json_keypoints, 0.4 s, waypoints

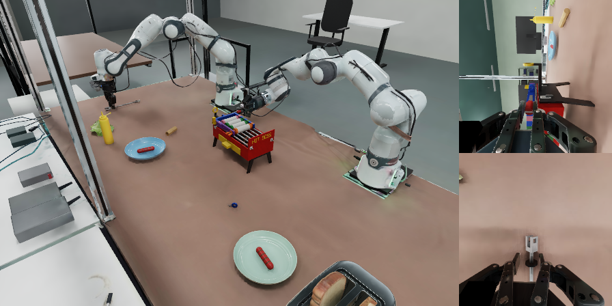R 615 -931 25, 2 0 -100, 3 -100 0, 38. L 197 -153 149, 99 14 0, 1 -2 -100, 15. Camera 1126 908 806, -53 -65 -55, -78 63 0
{"right": {"points": [612.1, -930.9, 144.9, 614.1, -901.8, 25.0, 616.0, -959.3, 24.9]}, "left": {"points": [78.3, -169.5, 148.9, 197.3, -153.3, 131.5, 197.1, -152.4, 166.8]}}

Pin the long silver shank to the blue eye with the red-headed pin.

{"right": {"points": [614.4, -932.5, 141.1, 617.0, -904.0, 21.1, 618.9, -961.1, 21.1]}, "left": {"points": [78.4, -169.8, 148.6, 197.3, -153.3, 138.9, 197.2, -152.8, 158.9]}}
